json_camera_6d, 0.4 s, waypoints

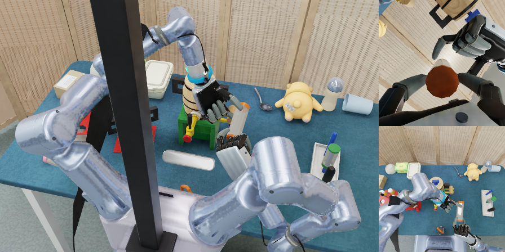R 124 25 1027, 15 -74 65, -74 -52 -42, 38, tips 3 70 132, 5 130 140, -7 87 84, -25 86 81, -44 91 80. L 138 -36 1059, 82 51 -25, -3 48 88, 50, tips -1 58 137, 1 130 146, 11 83 87, 29 84 82, 48 90 80. Camera 1050, 0 -69 -72
{"right": {"position": [0.124, 0.025, 1.027], "rotation": [-0.652, 0.419, 0.632, -0.743, -0.520, -0.422], "gripper": 0.038, "thumb": [0.003, 0.070, 0.132], "index": [0.005, 0.130, 0.140], "middle": [-0.007, 0.087, 0.084], "ring": [-0.025, 0.086, 0.081], "little": [-0.044, 0.091, 0.080]}, "left": {"position": [0.138, -0.036, 1.059], "rotation": [-0.566, 0.715, -0.410, -0.031, 0.478, 0.878], "gripper": 0.050, "thumb": [-0.001, 0.058, 0.137], "index": [0.001, 0.130, 0.146], "middle": [0.011, 0.083, 0.087], "ring": [0.029, 0.084, 0.082], "little": [0.048, 0.090, 0.080]}}

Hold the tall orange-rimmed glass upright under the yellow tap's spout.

{"right": {"position": [0.124, 0.025, 1.026], "rotation": [-0.652, 0.418, 0.633, -0.743, -0.517, -0.425], "gripper": 0.025, "thumb": [0.003, 0.070, 0.132], "index": [0.005, 0.130, 0.139], "middle": [-0.007, 0.087, 0.084], "ring": [-0.025, 0.086, 0.081], "little": [-0.044, 0.091, 0.080]}, "left": {"position": [0.140, -0.035, 1.058], "rotation": [-0.567, 0.718, -0.404, -0.029, 0.472, 0.881], "gripper": 0.024, "thumb": [0.000, 0.065, 0.136], "index": [0.001, 0.124, 0.145], "middle": [0.011, 0.083, 0.087], "ring": [0.029, 0.084, 0.082], "little": [0.048, 0.090, 0.080]}}
